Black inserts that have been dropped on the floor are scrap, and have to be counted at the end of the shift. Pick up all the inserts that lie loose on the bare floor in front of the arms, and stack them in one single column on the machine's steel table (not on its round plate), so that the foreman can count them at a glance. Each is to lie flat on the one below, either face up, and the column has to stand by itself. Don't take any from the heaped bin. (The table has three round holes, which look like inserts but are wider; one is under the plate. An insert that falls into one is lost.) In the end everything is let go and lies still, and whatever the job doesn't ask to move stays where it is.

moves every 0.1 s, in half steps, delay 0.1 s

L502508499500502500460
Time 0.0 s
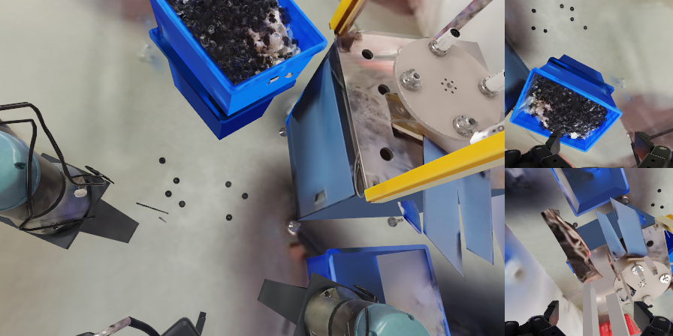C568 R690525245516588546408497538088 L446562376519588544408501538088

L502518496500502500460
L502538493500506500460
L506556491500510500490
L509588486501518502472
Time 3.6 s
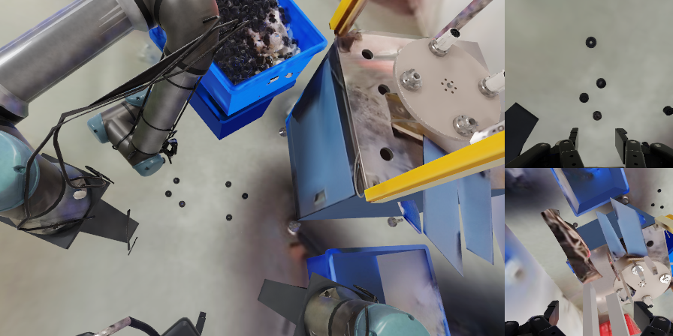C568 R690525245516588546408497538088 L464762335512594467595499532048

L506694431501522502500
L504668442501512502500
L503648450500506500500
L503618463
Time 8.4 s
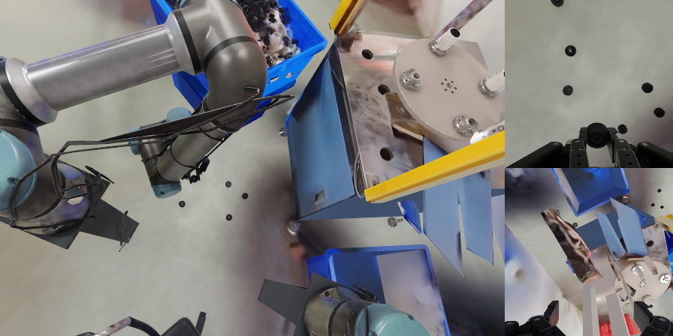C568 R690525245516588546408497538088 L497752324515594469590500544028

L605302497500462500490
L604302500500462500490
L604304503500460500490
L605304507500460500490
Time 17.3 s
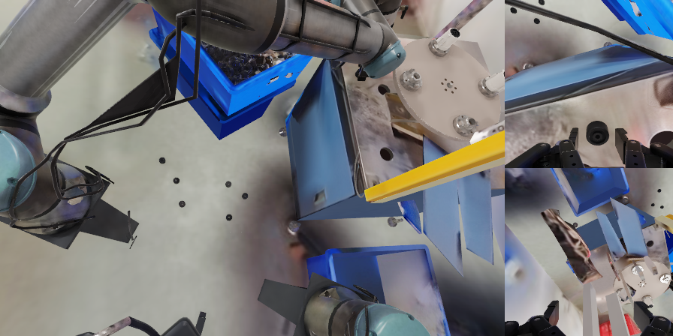C568 R690525245516588546408497538087 L613653383534594493521500598048

L401468484
L372490458
L351508436
L337532414
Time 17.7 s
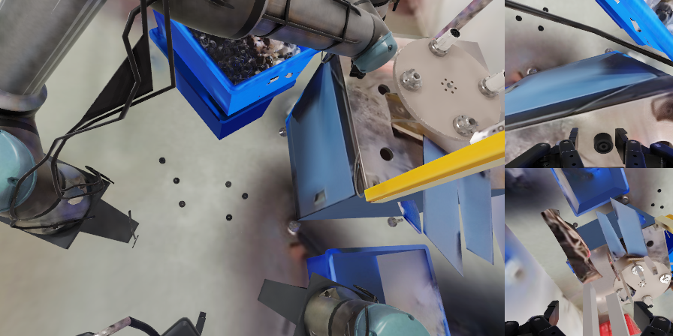C568 R690525245516588546408497538087 L601650380533594493521500598048

L331550399
L334566384
L336576375
L344588369
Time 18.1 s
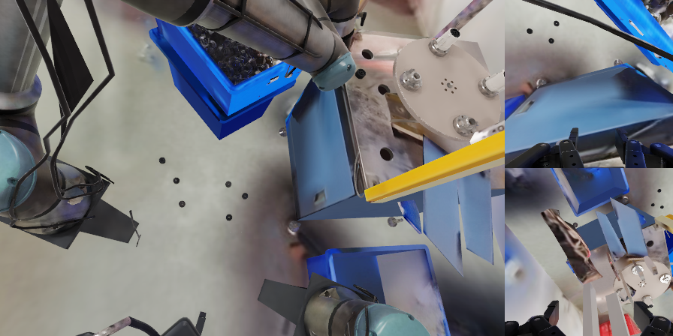C568 R690525245516588546408497538087 L582656368533594493521500598048

L349594366
L356604365
L362612363
L369622366
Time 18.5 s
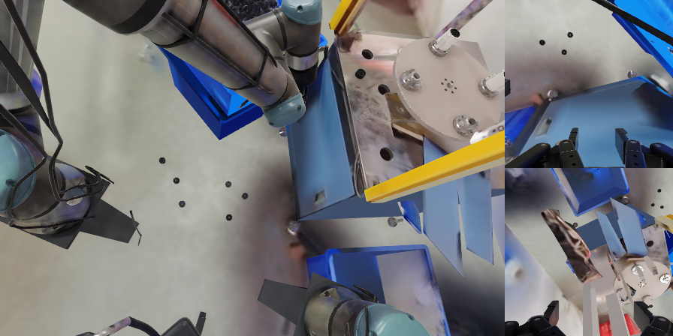C568 R690525245516588546408497538087 L566666354534594493521500598048

L374630369
L378642379
L380652388
L380662405
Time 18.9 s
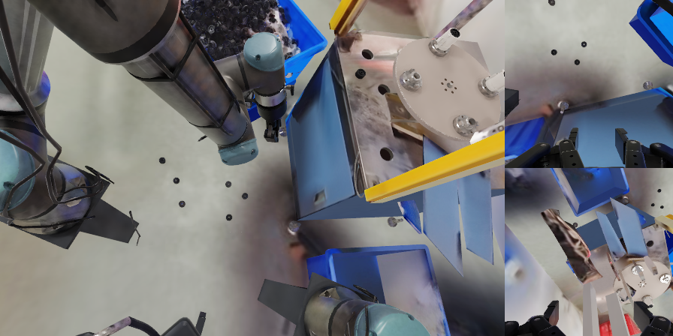C568 R690525245516588546408497538087 L551681338534594493521500598048

L379670418
L379676440
L376680457
L371680481
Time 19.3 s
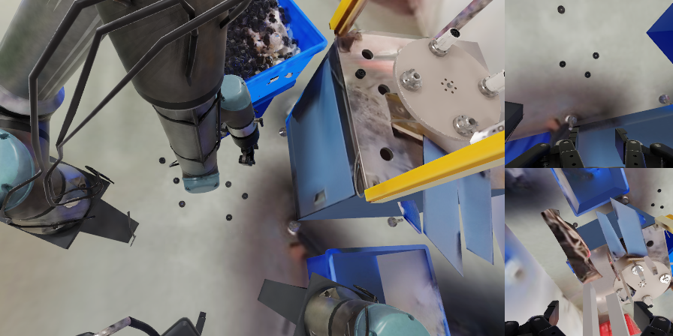C568 R690525245516588546408497538087 L536704327534594493521500598048

L369680497
L365676515500502500500
L361674531
L358670543
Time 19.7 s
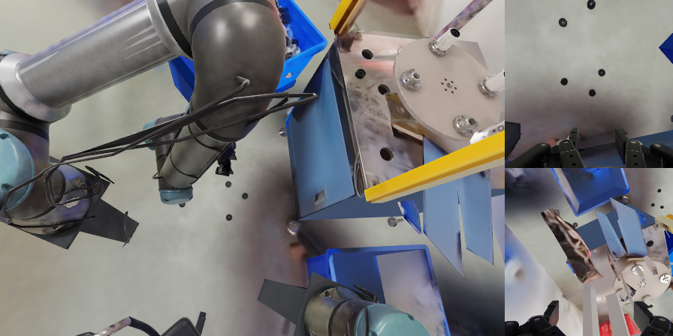C568 R690525245516588546408497538087 L521725327534594493521500598048

L356666551
L354660561
L352658565
L351654571
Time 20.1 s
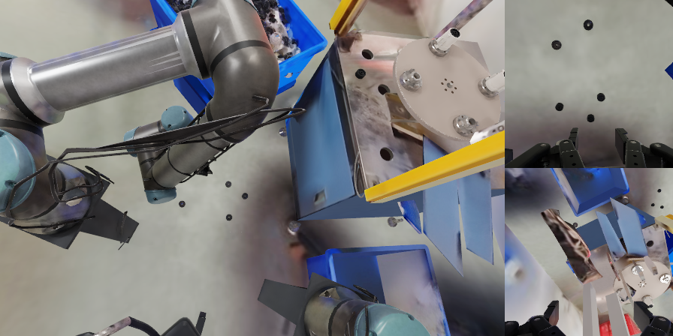C568 R690525245516588546408497538087 L506743333534594492522500598048

L349650572
L349648575
L347646576
L347646578
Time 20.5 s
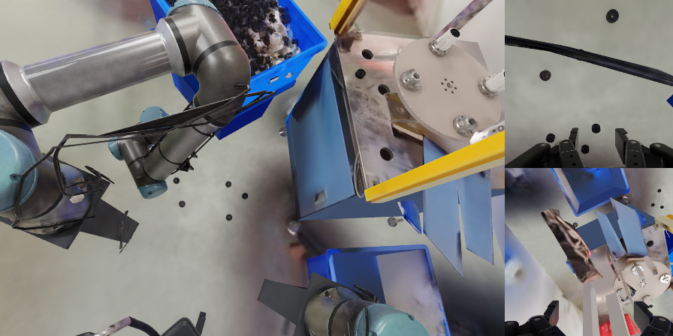C568 R690525245516588546408497538087 L487763344534594493522500598048

L347646578
L354638575
L362632569
L381616558
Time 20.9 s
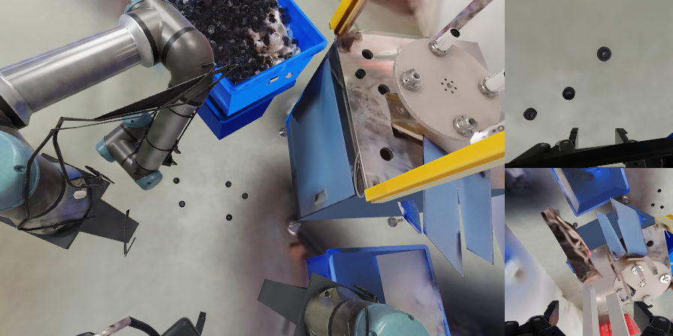C568 R690525245516588546408497538087 L469780353534594493522500598048

L400604549
L425586536
L442572526
L462554516
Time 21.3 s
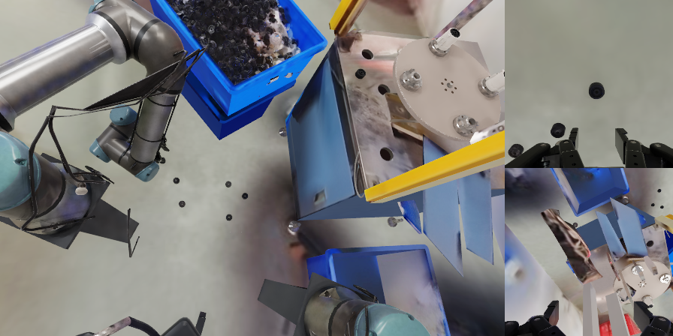C568 R690525245516588546408497538087 L459791359534594493522500598048

L476540508
L485526503
L492516499
L493510498
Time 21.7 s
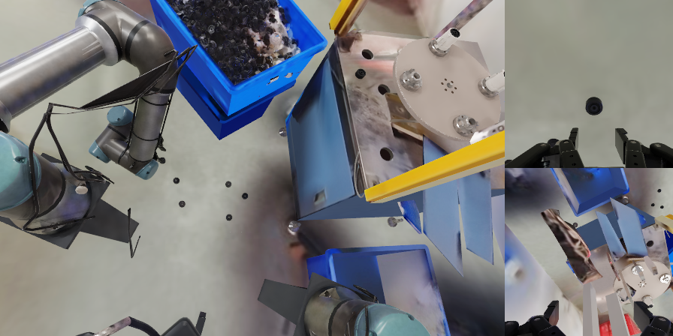C568 R690525245516588546408497538087 L456796361534594493522500598048

L495506496
L496504495
L498502497
L498502497
L498502497
L498502497
L498502497
L498502497
L498502497
hold
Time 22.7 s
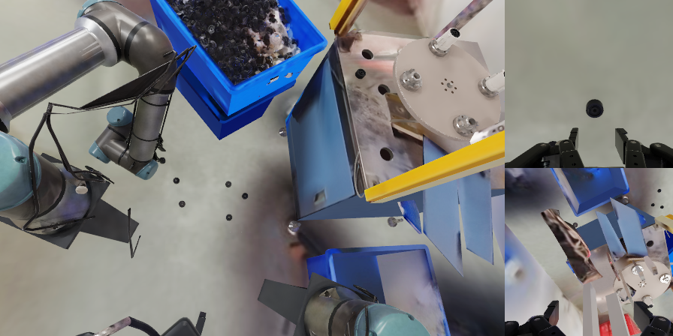C568 R690525245516588546408497538087 L455797360534594492522500598048

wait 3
L500512503
L500528503
L498548504
L497566502
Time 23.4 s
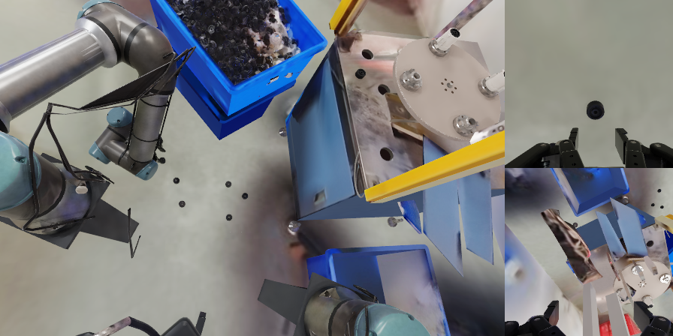C568 R690525245516588546408497538087 L455799360534594492522500598048

L497572502
L498574501
L498560501
L500548500
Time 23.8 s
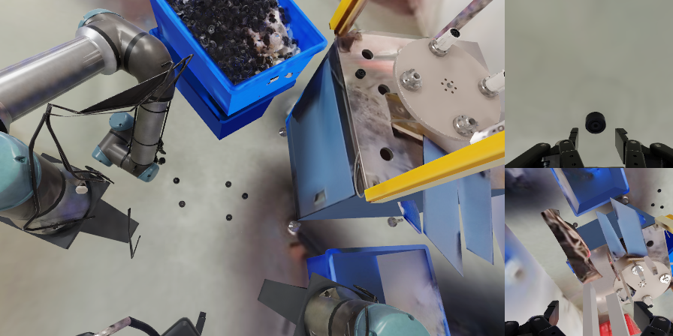C568 R690525245516588546408497538087 L455807361534594492522500598048

L500532500
L500520500
L500510500500500500460
L500504500500500500460
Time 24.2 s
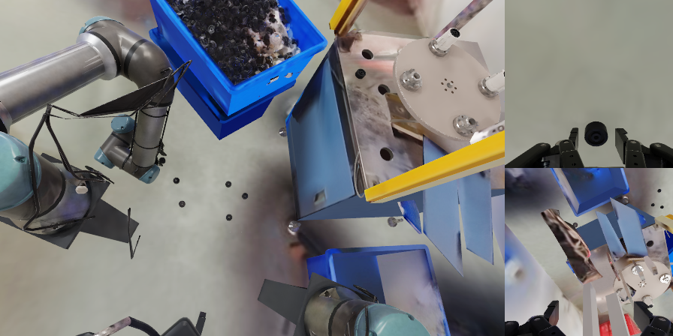C568 R690525245516588546408497538087 L455811361534594492522500598048

L500502500500500500460
hold
L500500500500500500464
L500500500500500500473
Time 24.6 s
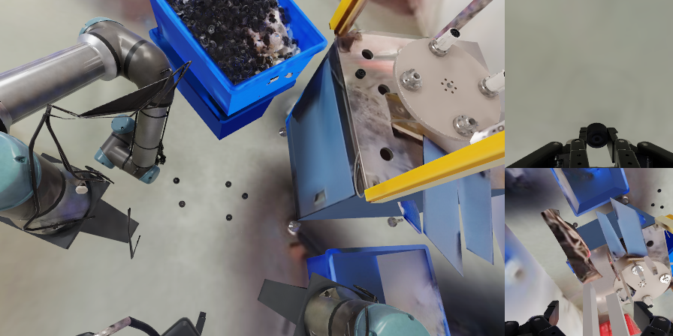C568 R690525245516588546408497538087 L455811361534594492522500598028

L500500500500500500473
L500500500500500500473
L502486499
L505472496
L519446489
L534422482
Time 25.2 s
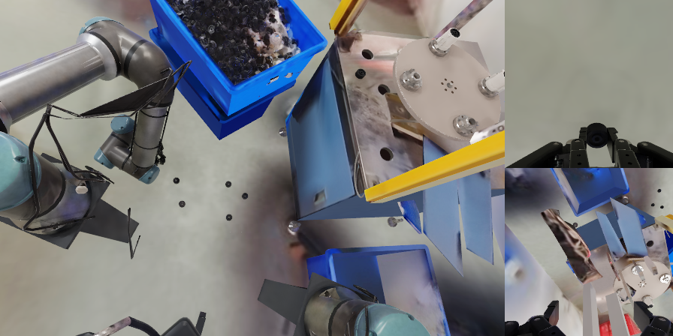C568 R690525245516588546408497538087 L455810360534594492522500598028

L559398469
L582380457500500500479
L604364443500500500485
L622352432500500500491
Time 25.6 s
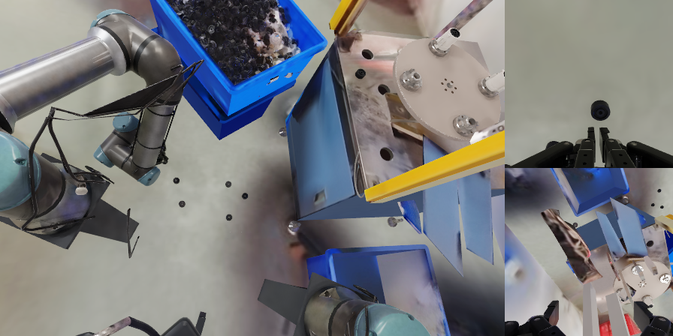C568 R690525245516588546408497538087 L461799357534594492522500598007

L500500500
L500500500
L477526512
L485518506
